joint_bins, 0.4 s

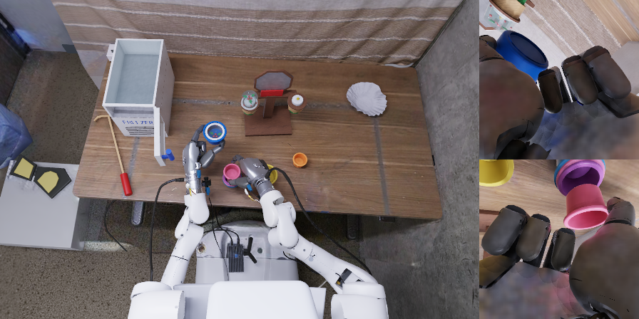R joints -52 -28 -53 -134 -63 -50 32, 444 66 115, 12 49 -86, -98 22 -1, 60, tips -56 -130 234, -57 -202 235, -22 -142 136, 2 -144 130, 17 -149 127. L joints 74 12 12 -108 20 -8 30, 547 131 212, 68 -72 -16, 73 69 0, 64, tips -79 133 216, -81 211 217, -40 149 120, -16 154 117, 1 158 112. Camera 50 49 1221, 38 0 -93, 2 -100 1

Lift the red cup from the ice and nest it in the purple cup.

125 130 128 141 136 136 113 112 128 128 128 128 128 128 128 128 128 128 128 128 128 128 128 128 128 128 128 128 128 128 127 128 128 128 128 128 128 128 128 128 128 128 128 128 128 128
